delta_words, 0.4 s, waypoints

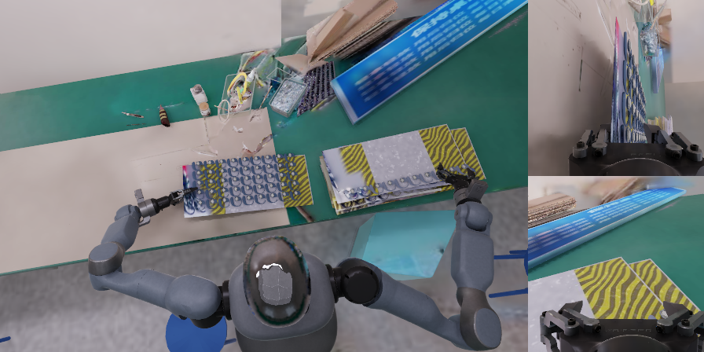R 687 1228 473, 20 54 82, 97 0 -24, 102. L -376 1365 428, 84 29 45, 30 -95 5, 42. Camera 1428, -5 94 34, 100 5 0

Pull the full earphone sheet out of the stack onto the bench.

R up 1 away 1 tipaway 0 open 1 L right 4 down 20 near 2 tipnear 2 cw 1 tipleft 14 open 18
